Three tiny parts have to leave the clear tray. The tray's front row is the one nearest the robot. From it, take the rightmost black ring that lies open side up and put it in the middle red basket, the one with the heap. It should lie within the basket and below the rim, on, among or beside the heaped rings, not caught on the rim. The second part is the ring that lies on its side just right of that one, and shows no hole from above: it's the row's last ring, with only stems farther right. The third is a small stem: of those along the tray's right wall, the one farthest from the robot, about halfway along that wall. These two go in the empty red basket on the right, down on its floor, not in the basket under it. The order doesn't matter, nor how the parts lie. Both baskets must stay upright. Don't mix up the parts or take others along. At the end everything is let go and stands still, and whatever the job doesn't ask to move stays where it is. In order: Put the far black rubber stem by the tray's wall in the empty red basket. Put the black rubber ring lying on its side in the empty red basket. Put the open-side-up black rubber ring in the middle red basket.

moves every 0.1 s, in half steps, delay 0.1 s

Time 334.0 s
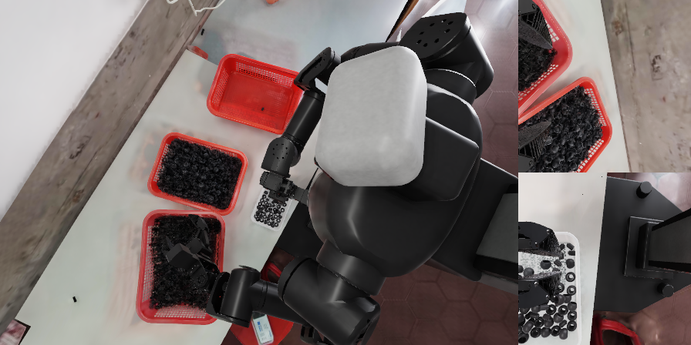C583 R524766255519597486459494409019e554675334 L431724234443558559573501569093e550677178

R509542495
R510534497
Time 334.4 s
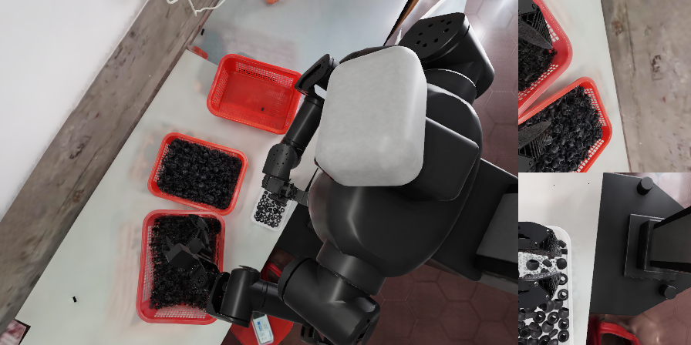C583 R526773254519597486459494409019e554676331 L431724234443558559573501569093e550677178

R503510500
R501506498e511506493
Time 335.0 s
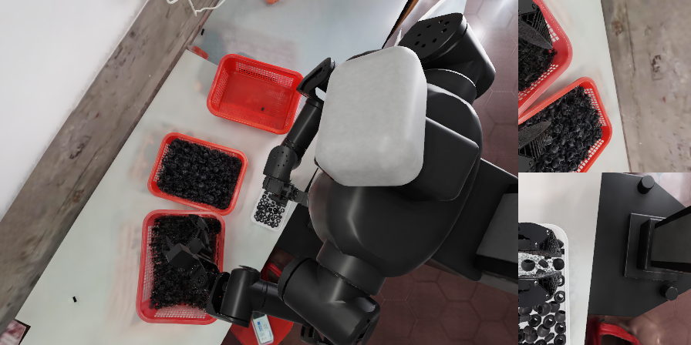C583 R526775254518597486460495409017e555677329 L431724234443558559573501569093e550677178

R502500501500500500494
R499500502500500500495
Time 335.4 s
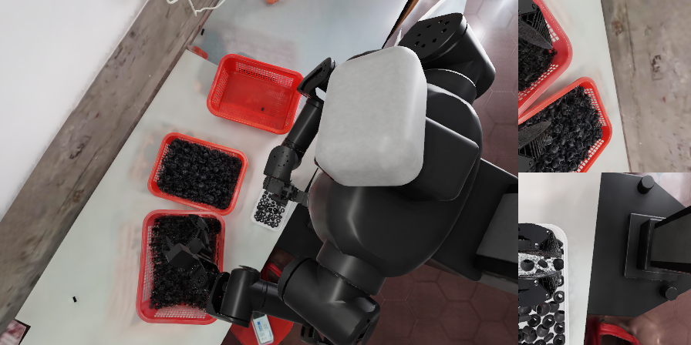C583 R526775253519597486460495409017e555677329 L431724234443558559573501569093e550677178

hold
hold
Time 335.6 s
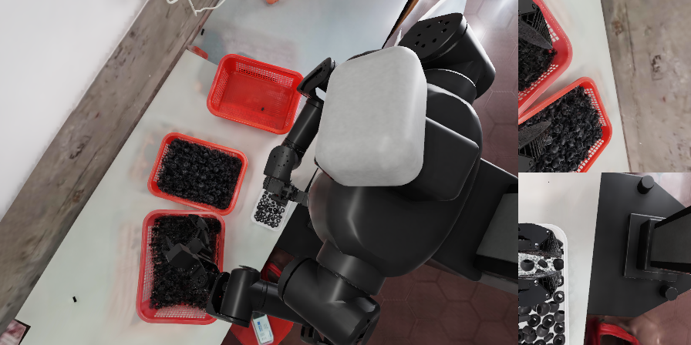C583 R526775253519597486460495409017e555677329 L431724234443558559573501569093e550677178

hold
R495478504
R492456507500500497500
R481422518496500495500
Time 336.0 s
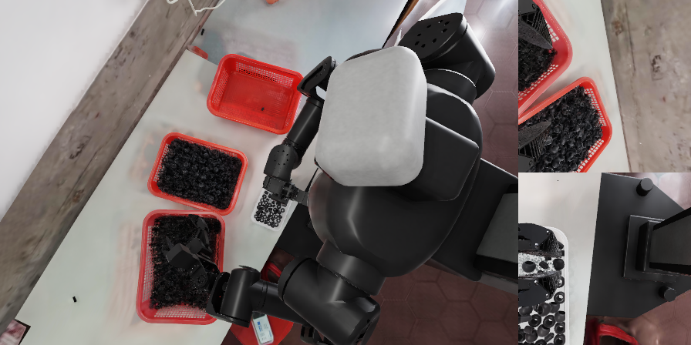C583 R527773254520597486460495409017e555677330 L431724234443558559573501569093e550677178

R472400529495502496500
R465414571
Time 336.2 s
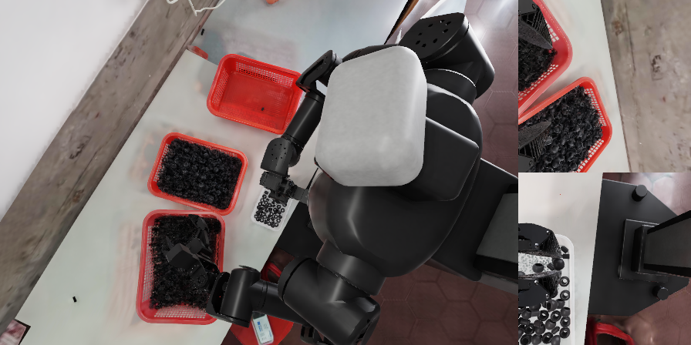C583 R525764256522596485460495409017e555675334 L431724234443558559573501569093e550677178

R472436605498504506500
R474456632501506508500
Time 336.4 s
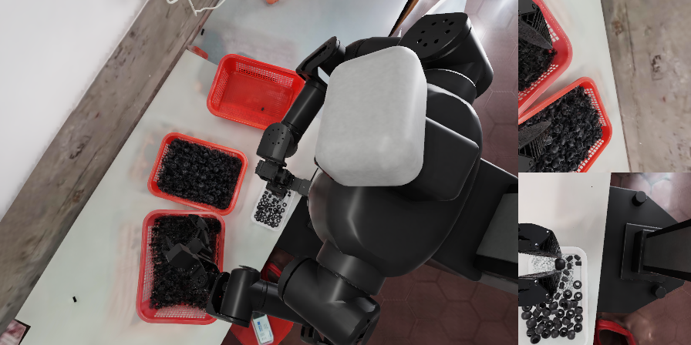C583 R523756264522596484459494409016e556672342 L431724234443558559573501569093e550677178

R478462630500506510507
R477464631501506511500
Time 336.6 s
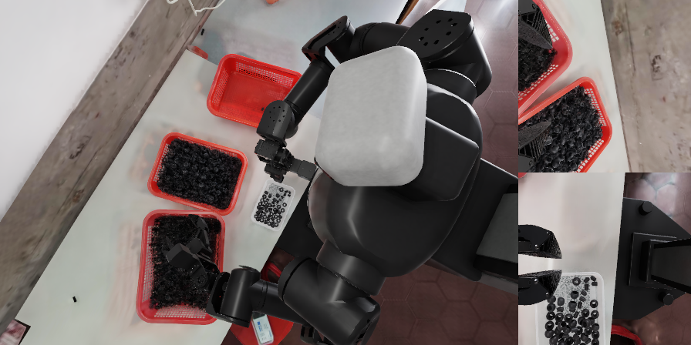C583 R521752278519597483457493410014e560667352 L431724234443558559573501569093e550677178

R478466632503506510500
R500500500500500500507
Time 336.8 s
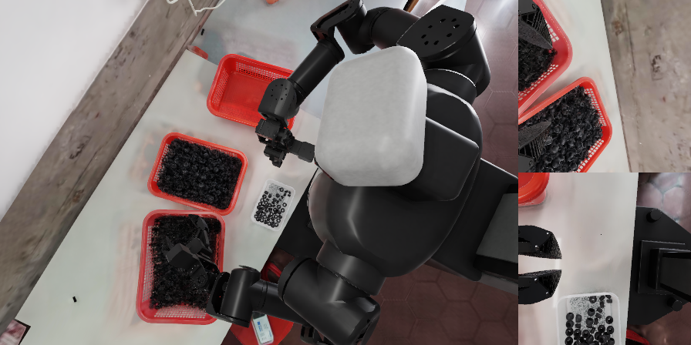C583 R519749291515597483456492411013e564663359 L431724234443558559573501569093e550677178

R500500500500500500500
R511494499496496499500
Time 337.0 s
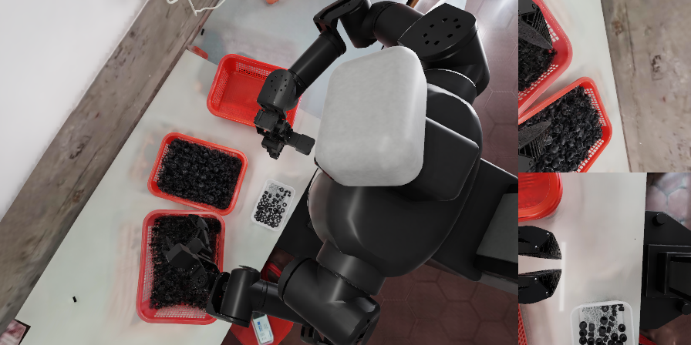C583 R519748292515598483456492411012e566661361 L431724234443558559573501569093e550677178

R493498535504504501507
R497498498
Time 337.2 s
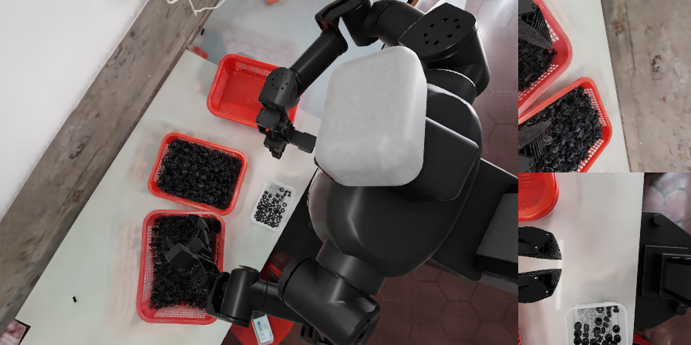C583 R519748295515598484456492411011e566660362 L431724234443558559573501569093e550677178

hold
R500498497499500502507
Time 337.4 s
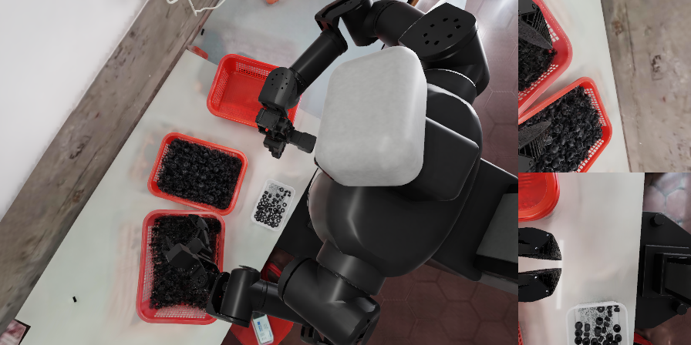C583 R519748295515598484455492411009e566660362 L431724234443558559573501569093e550677178

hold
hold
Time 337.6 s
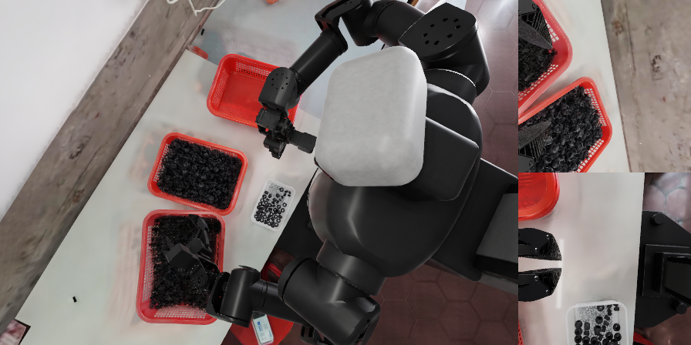C583 R519748295514598483456491411008e566660362 L431724234443558559573501569093e550677178

R500500500500500500507
hold
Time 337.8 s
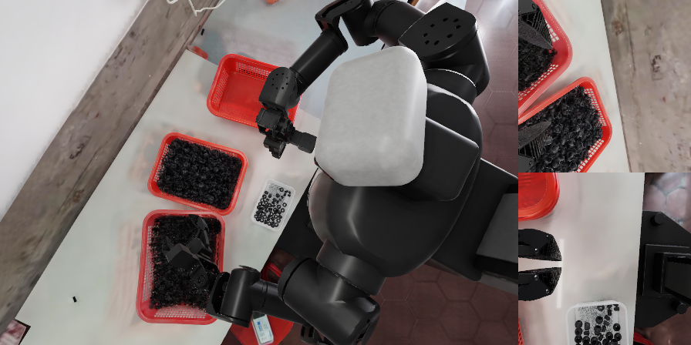C583 R519748295514598483456491411007e566660362 L431724234443558559573501569093e550677178

R500504490502510497514
R501508483505522494513
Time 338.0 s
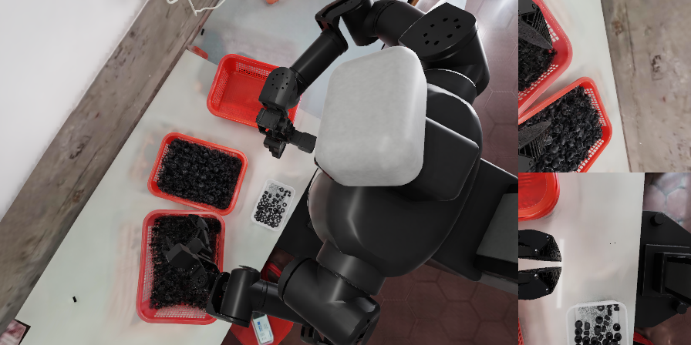C583 R519748295514598484454492412007e566661362 L431724234443558559573501569093e550677178

R504512465505536491509
R505514458509548489500
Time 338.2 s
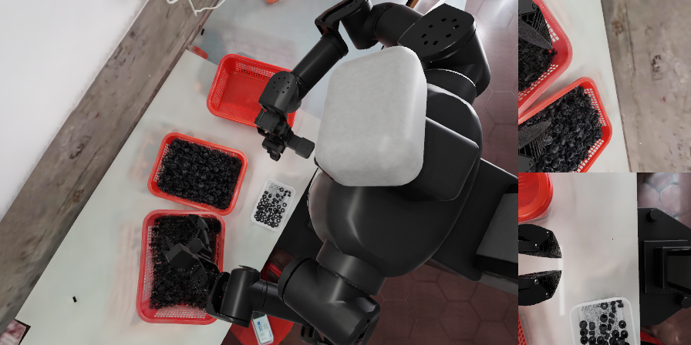C583 R518749293515598485444496417016e567663360 L431724234443558559573501569093e550677178

R506516449508552486500
R507518445508554486500
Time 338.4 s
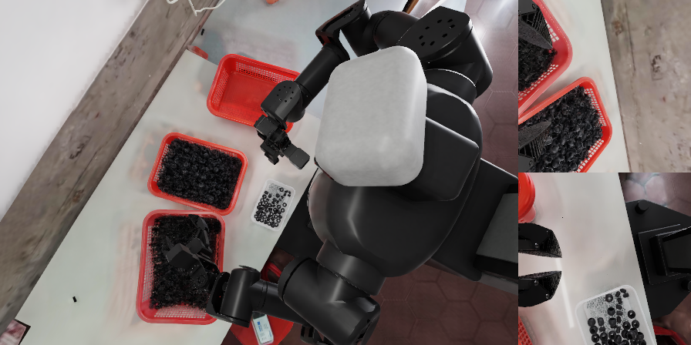C583 R518751289516598486429501429017e568667356 L431724234443558559573501569093e550677178

R506520446508556486500
R507520442508556486500
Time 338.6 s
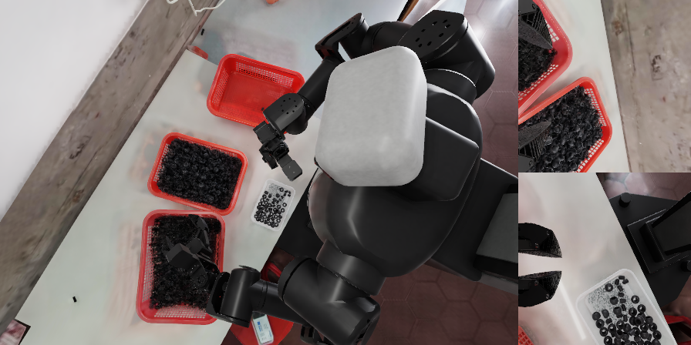C583 R518753285518597486416508446017e568671350 L431724234443558559573501569093e550677178

R507522445508556486500
R506522444508556486500
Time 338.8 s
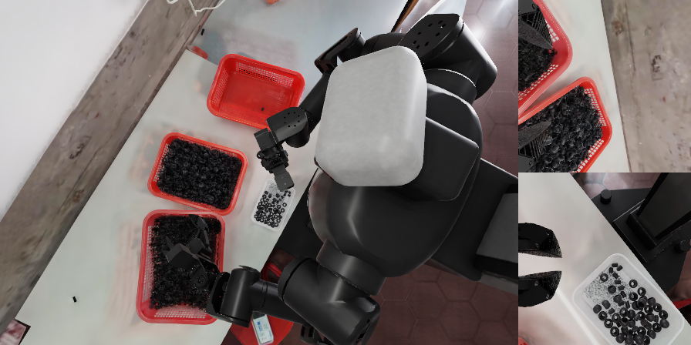C583 R518755280519597485407513465017e569676343 L431724234443558559573501569093e550677178

R506524446508554486500
R504524445508552486500e474520429
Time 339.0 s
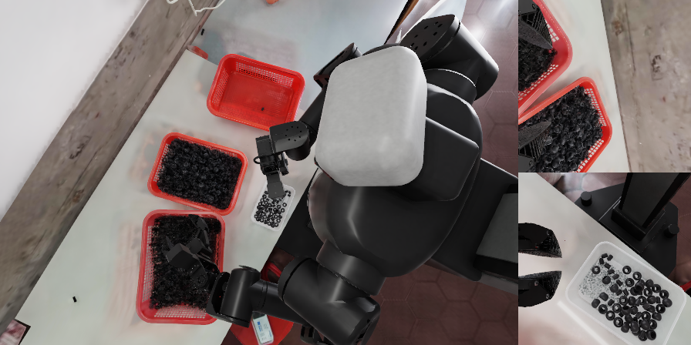C583 R518757275521597485403519486017e568679335 L431724234443558559573501569093e550677178

R507524452508546486500e470510441
R502520461509536492500
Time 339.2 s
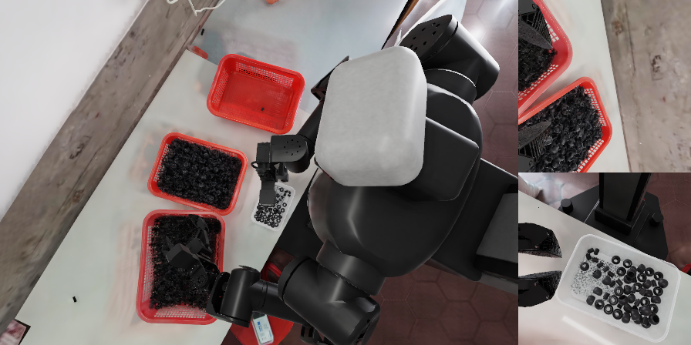C583 R519760270523596483403524506017e566681328 L431724234443558559573501569093e550677178

R501514473506524495500
R506512476502516494500
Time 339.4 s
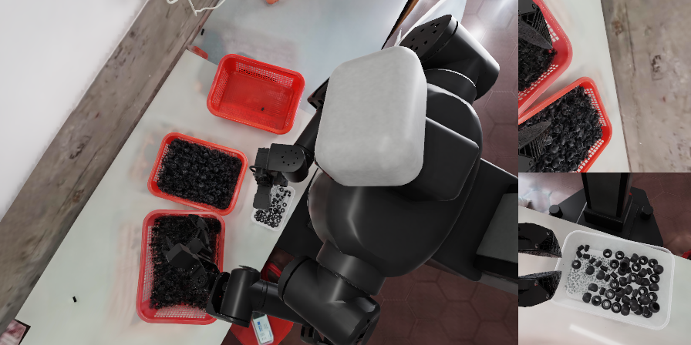C583 R519761266523596483405526518017e564682323 L431724234443558559573501569093e550677178

R503506490502510497500
R501502496e492498501
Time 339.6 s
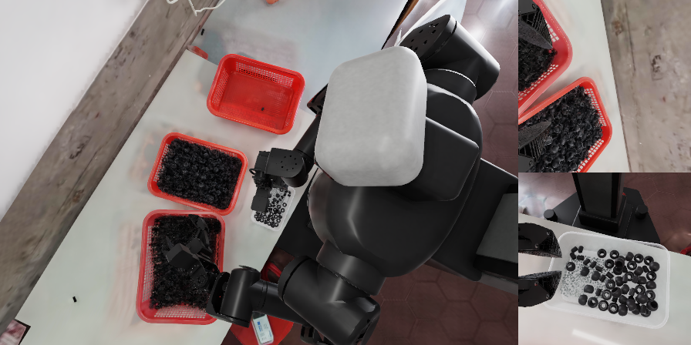C583 R519762264524596483407527523017e563682321 L431724234443558559573501569093e550677178

Re492496507
hold
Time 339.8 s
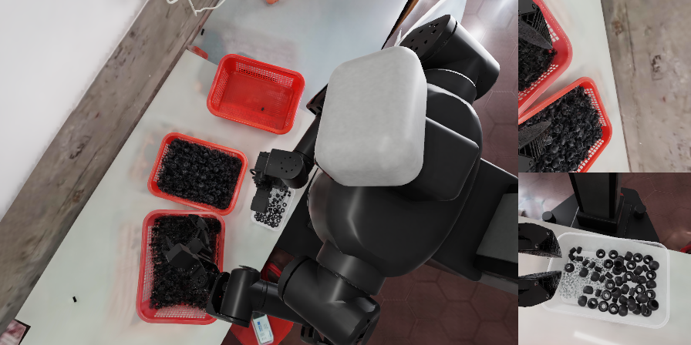C583 R520763264524596483407528525017e563682320 L431724234443558559573501569093e550677178

hold
hold
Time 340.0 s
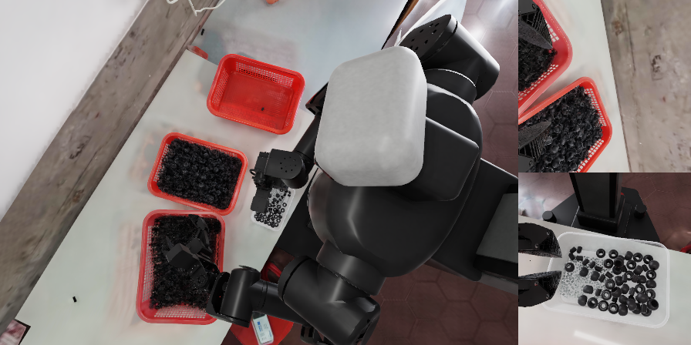C583 R519763264524596483407527524017e562682320 L431724234443558559573501569093e550677178

hold
R498516499507504508507
R500532497513510515507
R515544491509508512505
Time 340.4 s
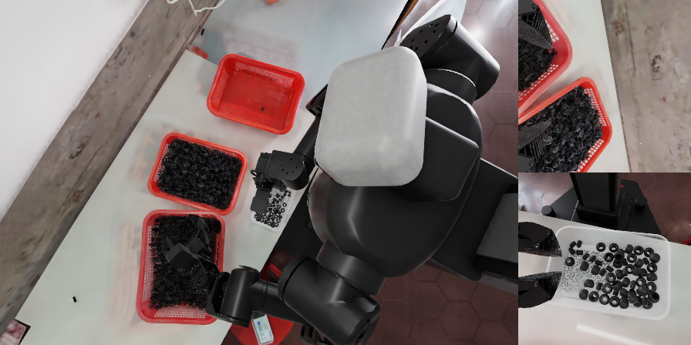C583 R518764265518597486406522528020e563683319 L431724234443558559573501569093e550677178

R519546489505506506500
R515538494
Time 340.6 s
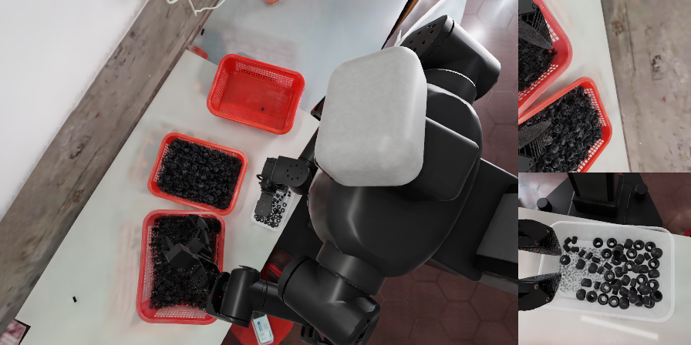C583 R519769264514598489406517530023e566684316 L431724234443558559573501569093e550677178

R511528493
R505518496
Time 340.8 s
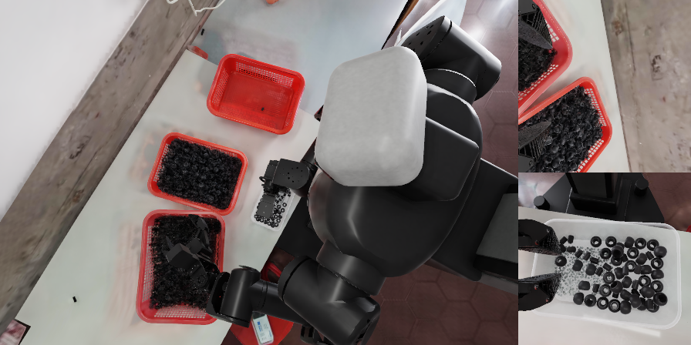C583 R520772263513599490406516532023e568685314 L431724234443558559573501569093e550677178

R506512499
R504506498
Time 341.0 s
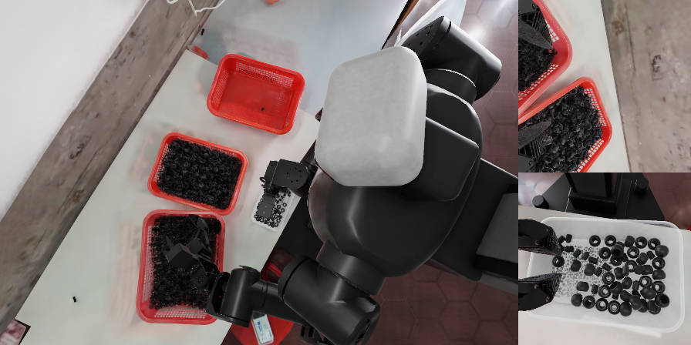C583 R520774263513599490407516532023e568685313 L431724234443558559573501569093e550677178

R504504498
R503502500500500500495
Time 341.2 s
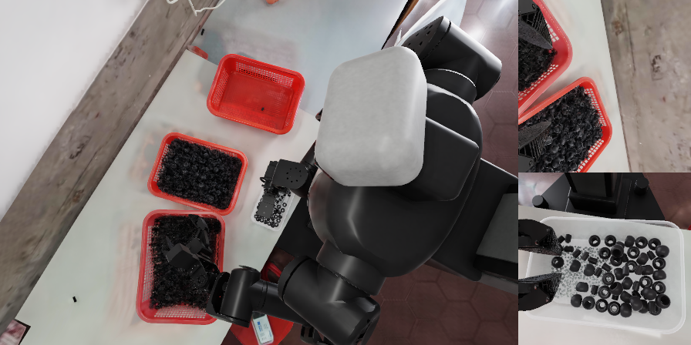C583 R520774263513599490407516532023e569685313 L431724234443558559573501569093e550677178

R503502500500500500495
R503502500500500500494e509502492
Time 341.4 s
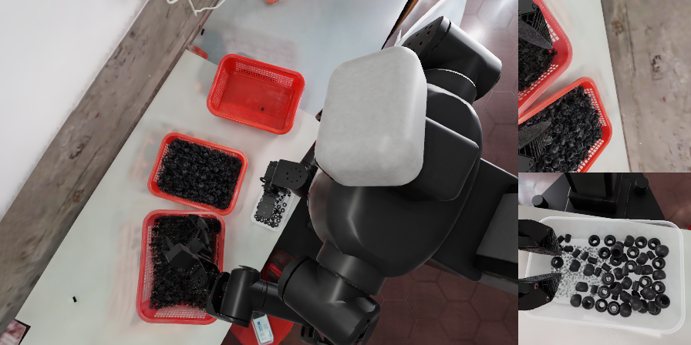C583 R520774263513599490407516532021e569685313 L431724234443558559573501569093e550677178

R503502500501500498494
R506502499500502497494
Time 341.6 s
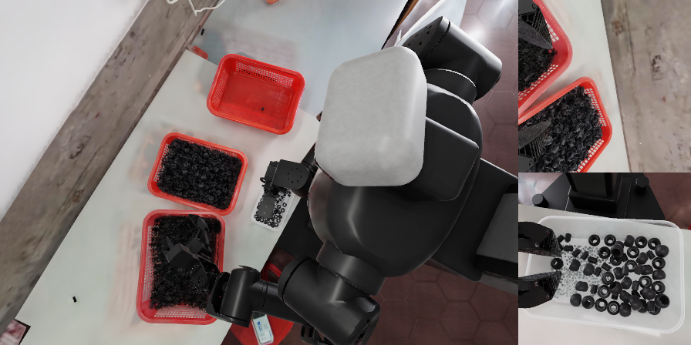C583 R520774263513599490406516532018e569685313 L431724234443558559573501569093e550677178

R500500500500500500494
R499500502500500500495
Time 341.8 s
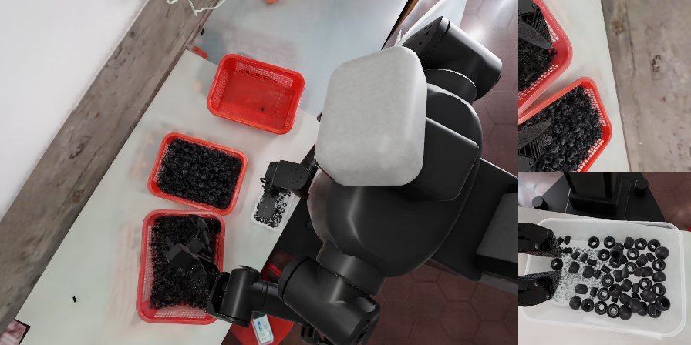C583 R520774263514598489407516532017e569685312 L431724234443558559573501569093e550677178

R499500502500500500495
R500500500500500500507
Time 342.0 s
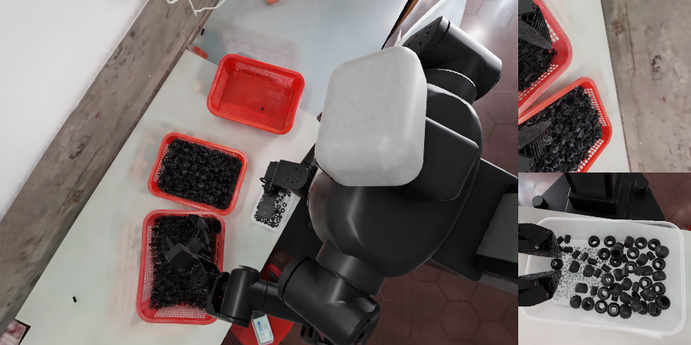C583 R520774263513599490407516532016e569685312 L431724234443558559573501569093e550677178

hold
hold
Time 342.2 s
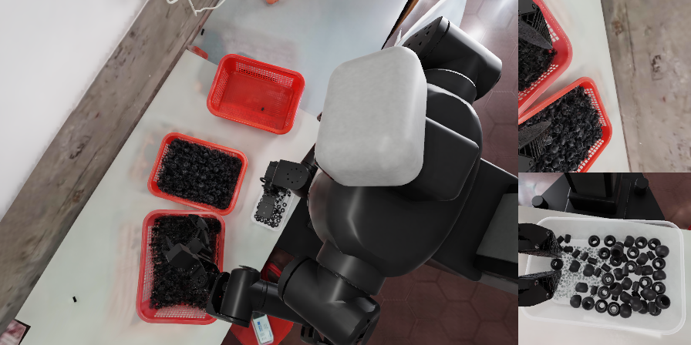C583 R520774263513599490407516532016e570685312 L431724234443558559573501569093e550677178

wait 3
R498480503498500496500
R494460505498500493500
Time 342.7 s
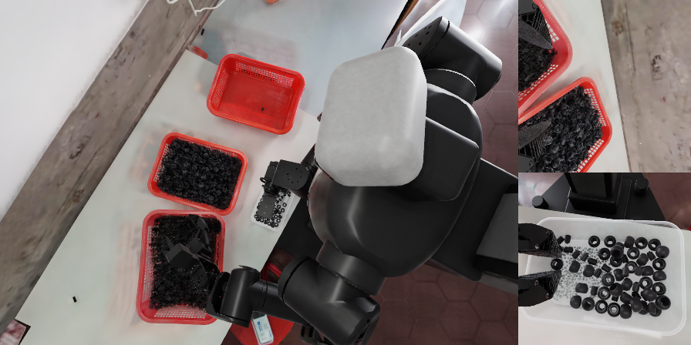C583 R521774263515598489407517532016e569685313 L431724234443558559573501569093e550677178

R477428520495498494500
R475406529491494488500
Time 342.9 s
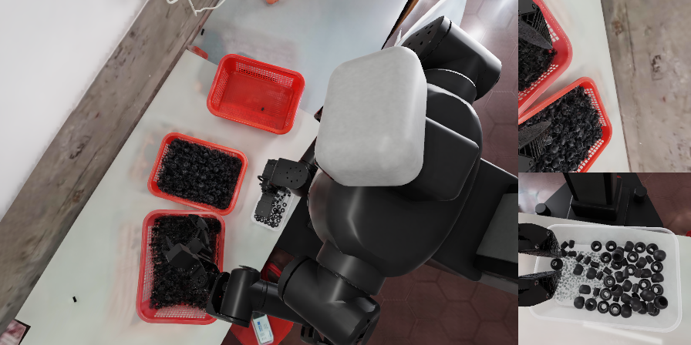C583 R521769263519597487408522532016e567684315 L431724234443558559573501569093e550677178

R466414570493484499500
R466432603491476511500
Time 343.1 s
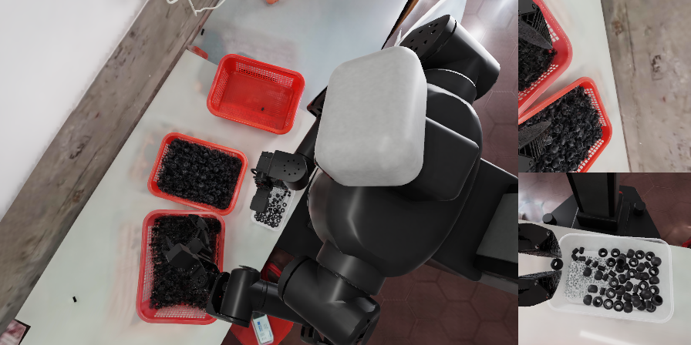C583 R519759267523596485407526527016e563682322 L431724234443558559573501569093e550677178

R477450624490474513500
R476458628489472517500e540448632
